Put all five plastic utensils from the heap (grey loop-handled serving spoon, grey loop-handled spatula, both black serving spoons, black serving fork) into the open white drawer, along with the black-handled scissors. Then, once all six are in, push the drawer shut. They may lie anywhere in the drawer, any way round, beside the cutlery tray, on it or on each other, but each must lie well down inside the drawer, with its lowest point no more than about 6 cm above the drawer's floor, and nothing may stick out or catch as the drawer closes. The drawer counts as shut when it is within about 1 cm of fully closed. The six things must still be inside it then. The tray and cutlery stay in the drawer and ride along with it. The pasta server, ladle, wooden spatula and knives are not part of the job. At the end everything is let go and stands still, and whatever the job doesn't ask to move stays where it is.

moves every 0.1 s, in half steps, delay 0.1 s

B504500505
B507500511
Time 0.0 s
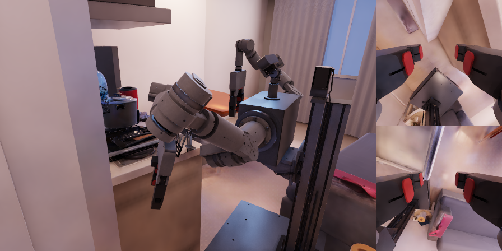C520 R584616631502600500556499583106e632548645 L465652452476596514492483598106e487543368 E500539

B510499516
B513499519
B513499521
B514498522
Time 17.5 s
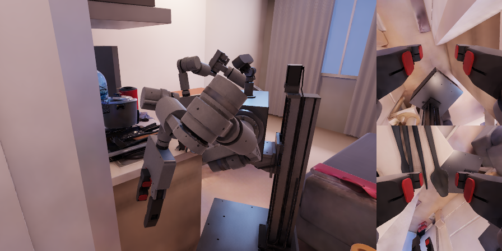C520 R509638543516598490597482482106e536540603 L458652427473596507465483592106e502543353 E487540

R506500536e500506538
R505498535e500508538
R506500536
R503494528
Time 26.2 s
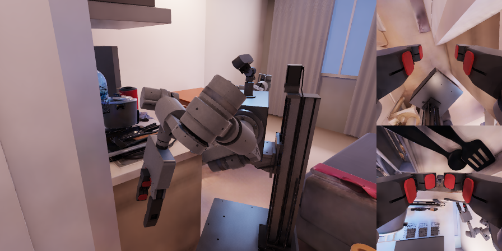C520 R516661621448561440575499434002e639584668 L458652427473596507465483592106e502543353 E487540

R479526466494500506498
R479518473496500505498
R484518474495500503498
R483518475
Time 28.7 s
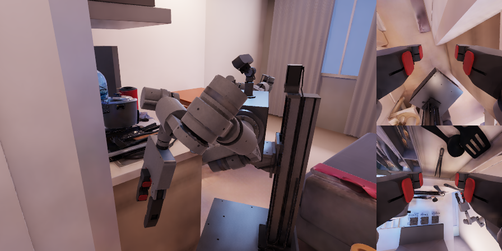C520 R519641626445554436575499434106e640586666 L458652427473596507465483592106e502543353 E487540

R494412464508486498500
R487440436511478495500
R479466416513472494500
R477486397516464492500
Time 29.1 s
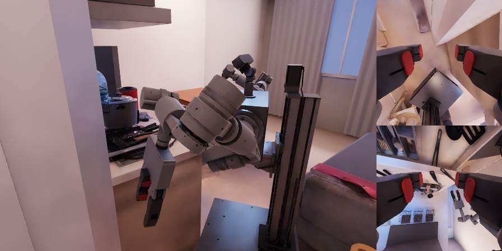C520 R517624614456560433584501446106e626579672 L458652428473596507465483592106e502543353 E487540

R475498386519460493500
R474500385519460493500
R474500389518462491500
R479500405516468492500
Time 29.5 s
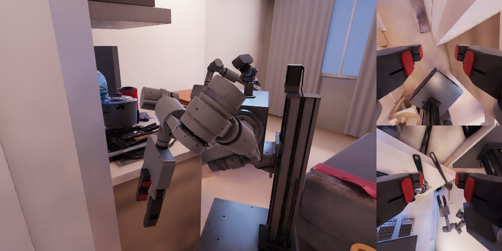C520 R511623590480572433596502473106e600566675 L458652427473596507465484592106e502543353 E487540

R485502422513474494500
R490502450507482496500
R493502469505490497500
R496502486
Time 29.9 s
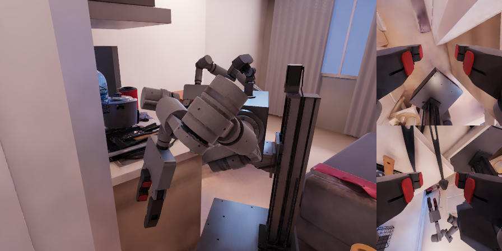C520 R508623578492576436599500487106e580559671 L458652427473596507465483592106e503543353 E487540

hold
hold
hold
R501506497494500501494
R502512492488500503494
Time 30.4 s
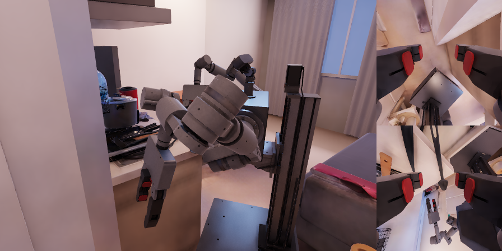C520 R508623577492576436599500488100e579559671 L458652427473596507465483592106e503543353 E487540

R501526483476500503487
R502538476467498504493
R502542473463500504488
R504544472460500503487
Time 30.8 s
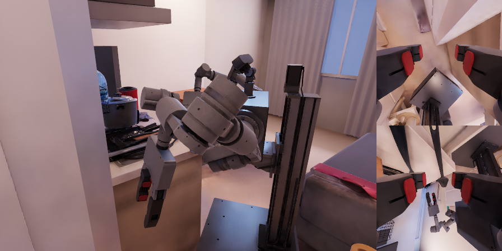C520 R508630572490560420599501489038e585570675 L458652427473596507465483592106e503543353 E487540

R502538473469500502508
R502532476479502501487
R503524477491500501516
R501522478497500499491
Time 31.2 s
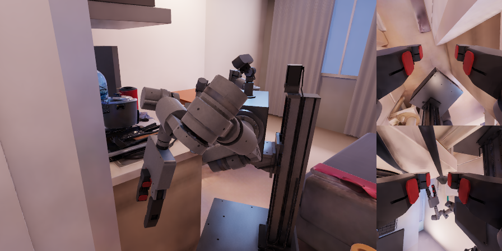C520 R509637567489545412599500488040e588578677 L458652427473596507465483592106e502543353 E487540

R499514487500500500512
R500506496
R500506500
R500506500
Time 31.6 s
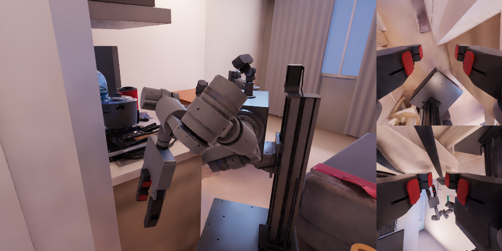C520 R509639566489545411599500488044e588579677 L458652427473596507465483592106e502543353 E487540

R500504500500500500510
R500504500
hold
R500504500500500500507
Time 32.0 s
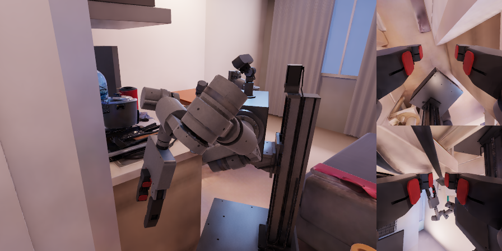C520 R509640566489545411599500488049e588579677 L458652427473596507465483592106e502543353 E487540

R500504500500500500493
R500504500500500500487
R500502500500500500487
R500504500500500500493
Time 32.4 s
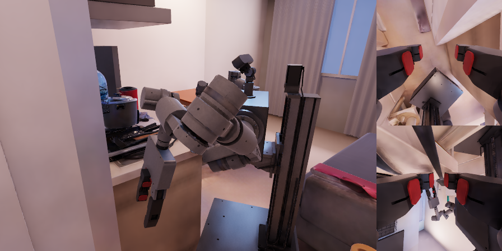C520 R509640566489545411599500488026e587580677 L458652427473596507465483592106e502543353 E487540

R500504500500500500487
R500504500500500500487
R500504500501500502494
R500502500501500502490
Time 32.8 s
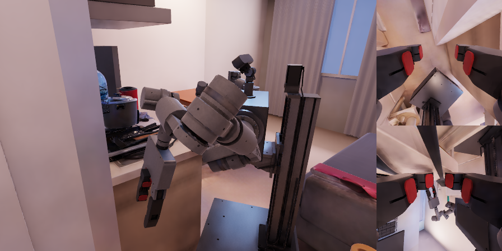C520 R509640566490545411599499488009e587580677 L458652427473596507465483592106e502543353 E487540

R500500500500500500496
R500500500
R500504500
hold
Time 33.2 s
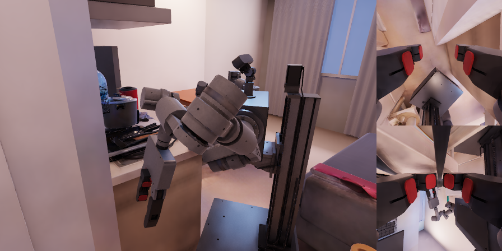C520 R509641566489545411599500488002e587580677 L458652427473596507465483592106e502543353 E487540

hold
R499488503
R499476503
R501458506
R499440510
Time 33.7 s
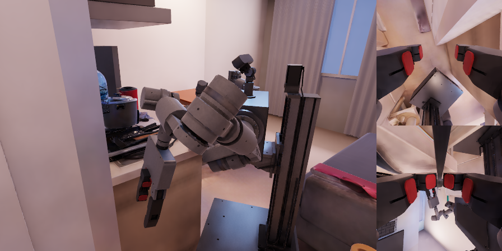C520 R509637566490545411599499488002e588579677 L458652427473596507465483592106e502543353 E487540

R500450507
R500466504
R499484503
R499496503
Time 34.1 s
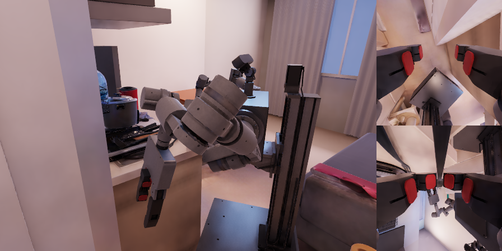C520 R509629568490545411599500488002e588576677 L458652427473596507465483592106e502543353 E487540

hold
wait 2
R503500512503500501498
R506500525504498500498
R512498554509494499498
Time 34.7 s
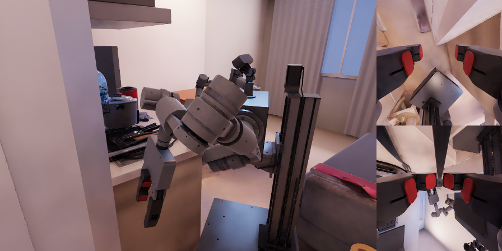C520 R509628570490546412599499489002e588576677 L458652427473596507465483592106e502543353 E487540

R518498580512492500498
R522498601514490501498
R525500615518490499498
R527500622518490499498
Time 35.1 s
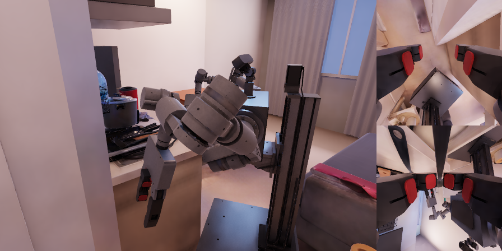C520 R514628591496555417600500495002e586573676 L458652427473596507465483592106e502543353 E487540

R529502621518488499498
R524522598516490500498
R519540577512492500498
R511568549507496500498
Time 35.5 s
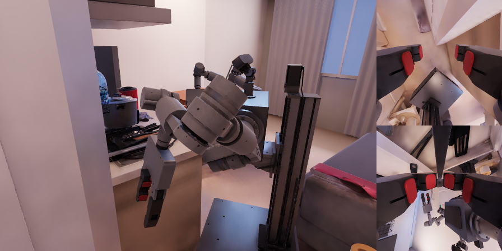C520 R518631613501564423600501502002e581572675 L458652427473596507465484592106e502543353 E487540

R507592526504498500498
R503598510
R502598499
R501582497
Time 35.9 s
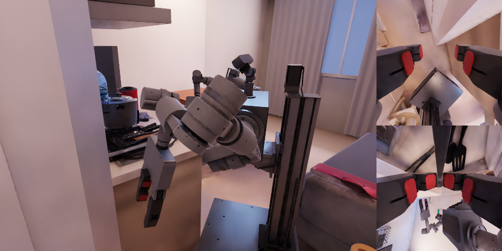C520 R519651616502566425600501504002e580577675 L458652427473596507465484592106e502543353 E487540

R501562497
R501548497
R501540497
R502532499
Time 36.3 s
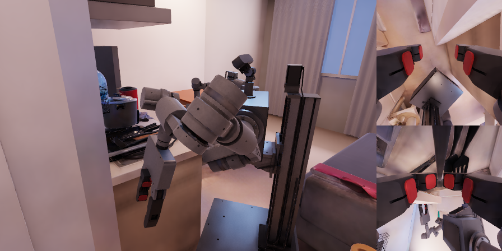C520 R519662615502566425600501503002e580581675 L458652427473596507465484592106e502543353 E487540

R500528500
R500512500500500500540
R500496500500500500540
R500490500500500500540
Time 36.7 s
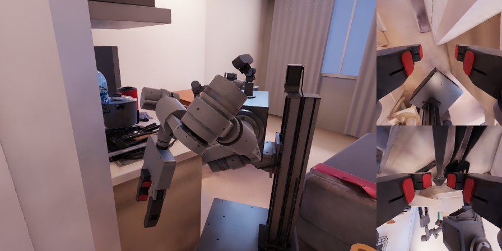C520 R519666616502566425600501503048e580582675 L458652427473596507465484592106e502543353 E487540

R500490500500500500540
R500490500500500500540
R500492500500500500525
R500496500500500500509
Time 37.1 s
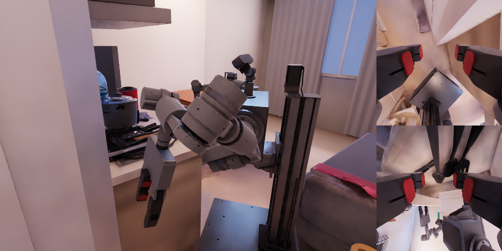C520 R519664616502566425600500503106e580582675 L458652427473596507465484592106e502543353 E487540

hold
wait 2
R500484500
R501470502
R499438503
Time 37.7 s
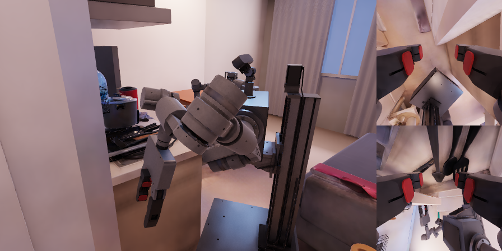C520 R519662616502566425600500503106e580581675 L458652427473596507465484592106e502543353 E487540

R499410505
R495388503500502500500
R491378501502504499500
R473388491504512500500
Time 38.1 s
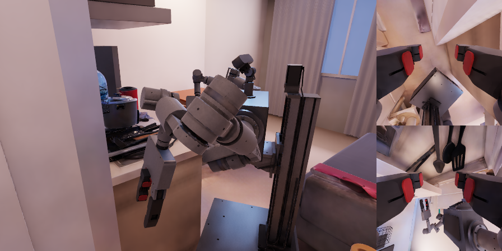C520 R518642617502566425600500502106e581574675 L458652427473596507465484592106e502543353 E487540

R457402484507520500500
R435436469511532498500
R417462459515540498500
R421482462513538499500
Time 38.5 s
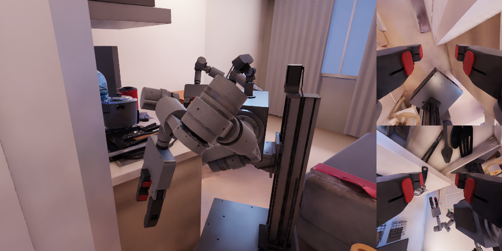C520 R505623610487572432598498480106e583565674 L458652427473596507465484592106e502543353 E487540

R428494466512534500500
R450500476509524499500
R475502485506514499500
R487500494503506501500
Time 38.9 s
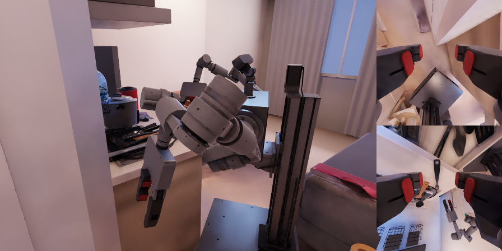C520 R494623604475576440592499461106e586562674 L458652427473596507465483592106e502543353 E487540

R496500500
hold
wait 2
R498506497494500501494
R495512491489500505494
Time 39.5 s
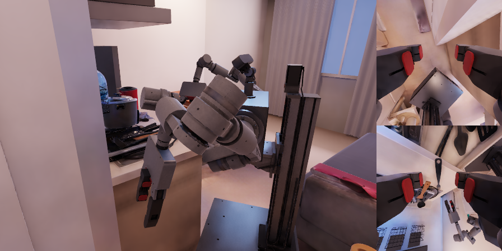C520 R493623604474575440592500461095e588563674 L458652427473596507465483592106e502543353 E487540

R492528484479500508487
R489538478470500511489
R488542477464500515500
R488544477464500515487
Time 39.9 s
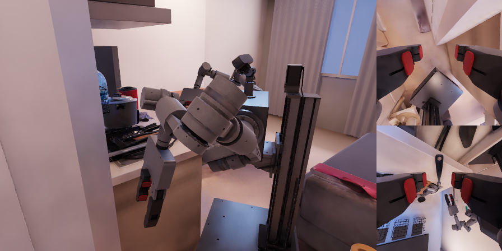C520 R491630599469559426593501462077e593571676 L458652427473596507465483592106e502543353 E487540

R488540477475500508487
R491534477484500505500
R493526481492500502495
R491520482498500501494
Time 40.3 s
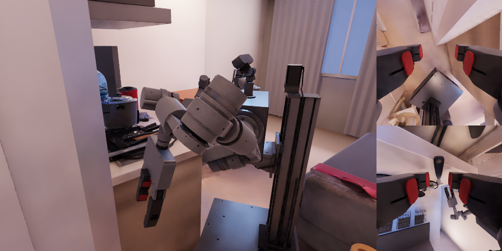C520 R489636595466547418592500462044e595578678 L458652427473596507465484592106e502543353 E487540

R494516490500500500512
R498508497
R500506500
R500506500500500500509
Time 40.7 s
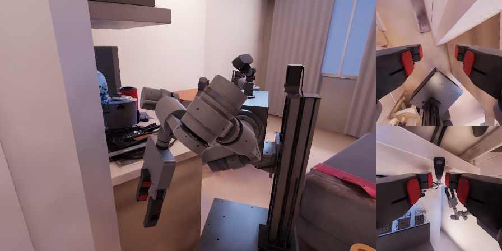C520 R489639594466547418592500462058e594579678 L458652427473596507465484592106e502543353 E487540

R500504500500500500506
R500502500
R500504500500500500487
R500504500500500500487
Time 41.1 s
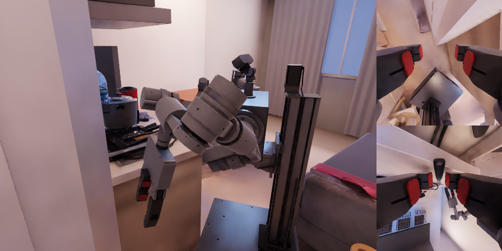C520 R489639594466547418592500462036e594579678 L458652427473596507465484592106e502543353 E487540

R500504500500500500487
R500504500500500500487
R500504500500500500489
R500504500500500500496
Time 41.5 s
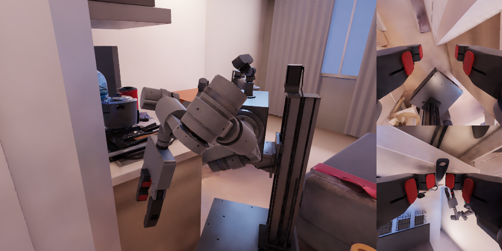C520 R489640594466547418592500462006e594579678 L458652427473596507465484592106e502543353 E487540

hold
R500504500
R500502500500500500514
R500500500500500500496
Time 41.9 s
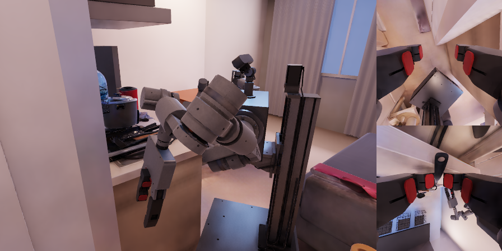C520 R489640593466547418592500462004e594579678 L458652427473596507465484592106e502543353 E487540

R501494506
R503484510500500500495
R508468516
R512454523
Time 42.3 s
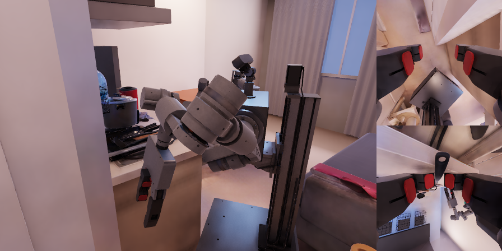C520 R490638595467547418593500462003e595578678 L458652427473596507465484592106e502543353 E487540

R514450527
R511450526
R510464520
R507476512
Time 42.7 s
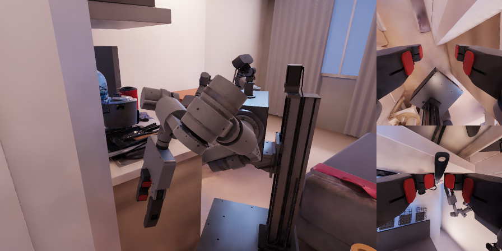C520 R492628600467547418593500462003e596576678 L458652427473596507465484592106e502543353 E487540

R503488505
hold
hold
hold
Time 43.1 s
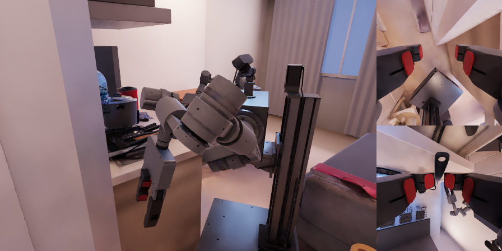C520 R493627601467547418593500462003e596576677 L458652427473596507465484592106e502543353 E487540

R496504493503498498497
R492508484507496496497
R488514477510494497497
R485516472512494497497
R488516472512494497497
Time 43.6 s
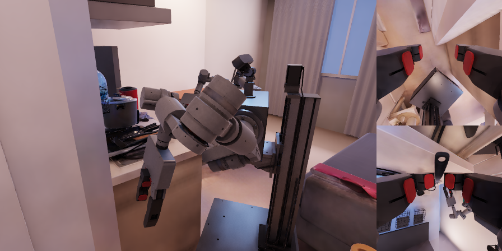C520 R491629597471553421594499465003e591574677 L458652427473596507465484592106e502543353 E487540

R487516475511492495497
R491518485508494498497
R498516492
R502514499
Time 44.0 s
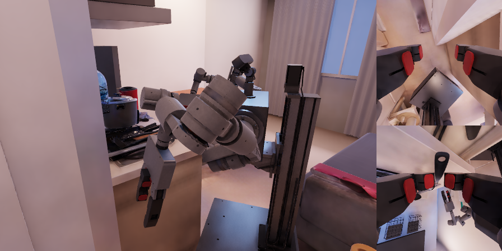C520 R489632593475558422595500469003e585573676 L458652427473596507465483592106e502543353 E487540

R503514501
R515510505
R525502506
R527500507
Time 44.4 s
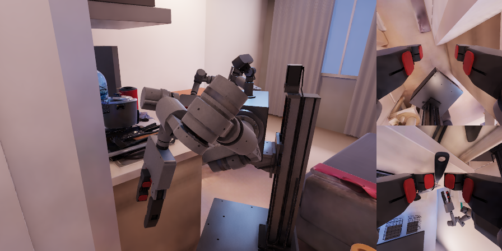C520 R491634594475558423595500469003e588573676 L458652427473596507465483592106e503543353 E487540

R527500507
R523500507
R520500506
R511500503
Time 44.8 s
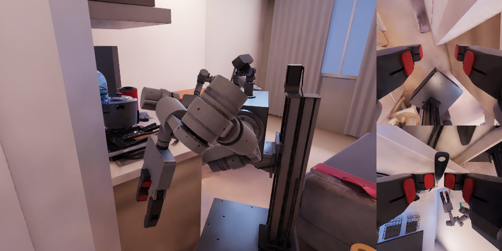C520 R496634595475558423595500469003e592574677 L458652427473596507465483592106e503543353 E487540

hold
hold
hold
R499492503505502497497
R499482505510502497497
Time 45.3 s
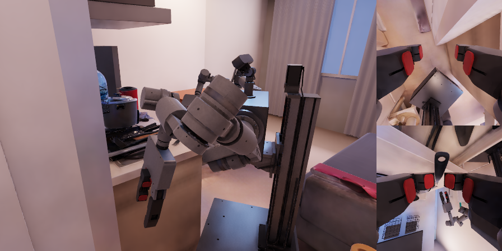C520 R497634595475559423595500468003e593573677 L458652427473596507465483592106e502543353 E487540

R496458509520502495497
R495440515530504489497
R486428515540504485497
R479422512546504484497
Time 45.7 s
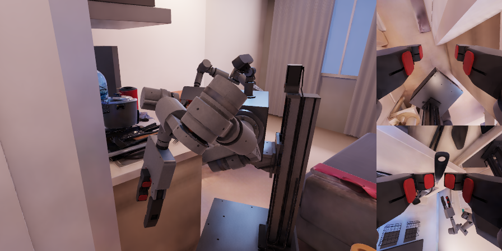C520 R496622599478576439594498465003e583560671 L458652427473596507465484592106e502543353 E487540

R472432501546506484497
R465444493546506483497
R469464479540502485497
R470482467534502486497
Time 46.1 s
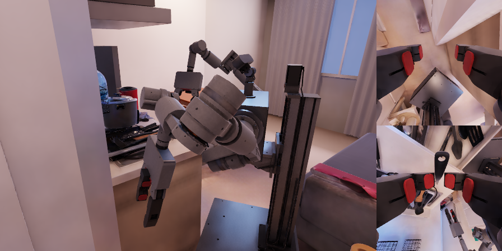C520 R489610597487593467592500461003e563541652 L458652427473596507465484592106e502543353 E487540

R480492470523502491497
R488498477514500496497
R492500484
R494500483
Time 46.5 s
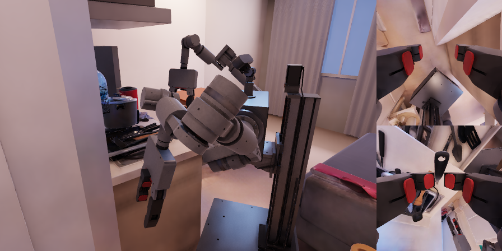C520 R486609591491597477592500461003e552535637 L458652427473596507465484592106e503543353 E487540

R494500483
R494500483
R494500483
R494500483
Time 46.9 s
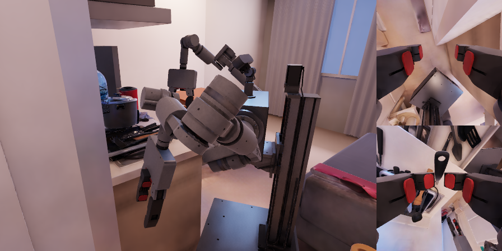C520 R485609589491597478592499461003e551534634 L458652427473596507465484592106e503543353 E487540

R494500483
R493500481
R492502484
R494502487
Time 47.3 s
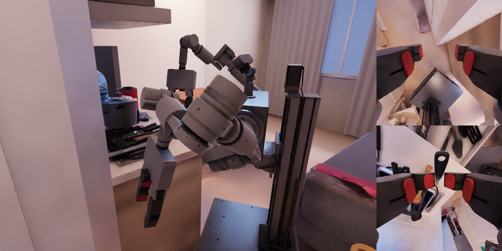C520 R483609584491597478592500461003e549534632 L458652427473596507465484592106e503543353 E487540

R505498504
R515498521
R521498534494500501498
R527498540490500503498
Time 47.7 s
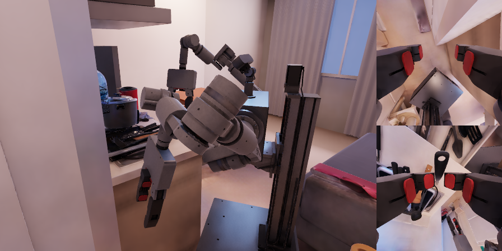C520 R485609586491597477592500461003e551534635 L458652427473596507465483592106e503543353 E487540

R538498552485500507498
R545500559477500509498
R535500547481500507498
R523500530489502504498
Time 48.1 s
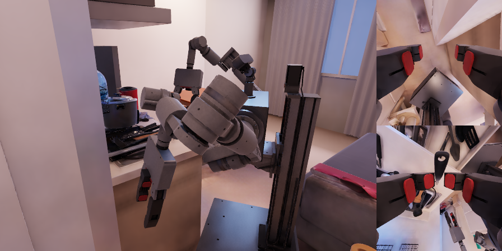C520 R494608599485593465592499460003e564539653 L458652427473596507465484592106e502543353 E487540

R510500513
R502500503
R500500500
hold
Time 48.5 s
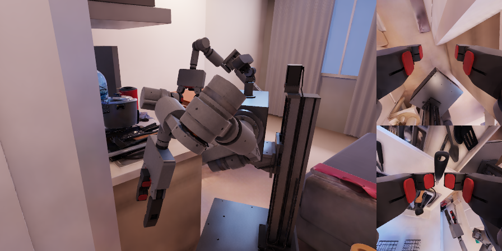C520 R496608601484592463592500460003e571542659 L458652427473596507465484592106e502543353 E487540

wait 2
R509502511497500502498
R515504521
R534510547491504505498
R552518569485506507498
R564522587482508509498
